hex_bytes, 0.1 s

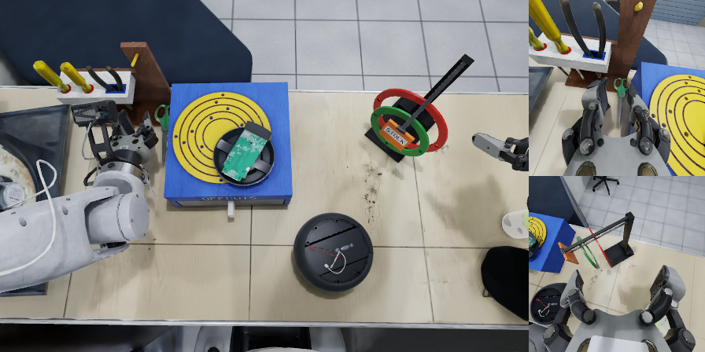R 388 457 212, -21 58 79, 97 0 25, 121. L -267 609 300, -8 38 92, 99 -9 12, 30. Camera 753, 0 96 28, 100 0 0

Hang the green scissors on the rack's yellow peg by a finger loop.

80080080080080080000075C7937A67D16B2868C04
